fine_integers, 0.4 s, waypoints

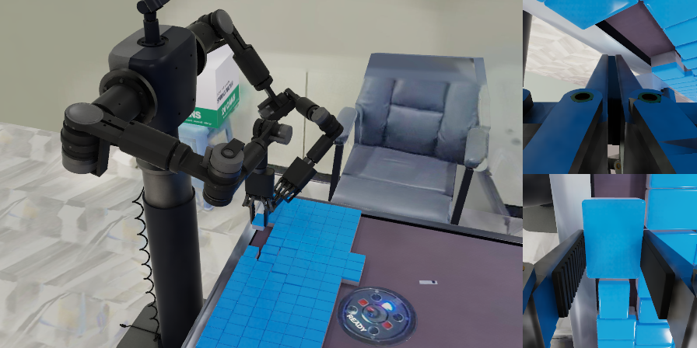R 348 -56 82, 0 0 -100, 100 4 0, 35. L 355 21 73, -45 -65 -61, 83 -57 0, 0. Camera 872 -1473 1293, -28 78 -56, 94 34 0
34799,-5630,8245,21804,22616,-44,3540,35470,2112,7257,22160,11675,-10823,0

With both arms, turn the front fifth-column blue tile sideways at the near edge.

34738,-6377,7486,21833,22527,-226,2457,35470,2519,6885,22159,11614,-10809,0
